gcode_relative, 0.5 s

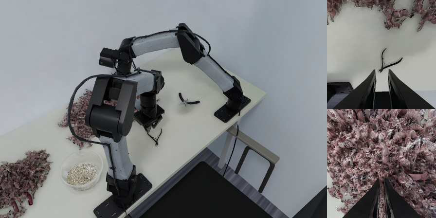R 379 46 44, 7 26 -96, 94 -34 -2, 11. L 133 77 63, 0 0 -100, -4 -100 0, 28. Camera -336 447 787, 50 -48 -72, -69 -73 0

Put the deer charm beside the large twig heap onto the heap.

T1 G91 G1 X-0.9 Y-0.5 Z7.5 A-0.2 B0.3 C0.3 S26.5
T2 G91 G1 X-3.9 Y2.6 Z-28.5 A0.0 B0.0 C0.0 S27.9
